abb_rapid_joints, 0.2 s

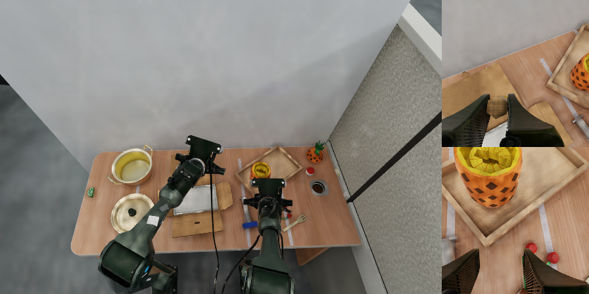R joints -15 68 -27 -6 22 -5, 254 -221 90, 51 -14 -85, -9 -99 10, 40. L joints -30 79 -63 14 39 -15, 347 5 229, 64 -17 -75, -34 -94 -8, 17. Camera -122 -37 1001, 56 -2 -83, -3 -100 0
T_ROB_R: MoveAbsJ [-15.2,68.3,-26.7,-5.7,21.9,-5.5], vmax, fine, tool0;
T_ROB_R: g_MoveTo 40.0;
T_ROB_L: MoveAbsJ [-29.9,79.0,-63.1,13.8,39.5,-14.9], vmax, fine, tool0;
T_ROB_L: g_MoveTo 17.2;

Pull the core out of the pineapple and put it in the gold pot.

T_ROB_R: MoveAbsJ [-11.8,69.8,-28.5,-3.6,27.4,-6.6], vmax, fine, tool0;
T_ROB_R: g_MoveTo 39.8;
T_ROB_L: MoveAbsJ [-25.4,75.7,-58.6,16.2,36.1,-17.3], vmax, fine, tool0;
T_ROB_L: g_MoveTo 3.8;
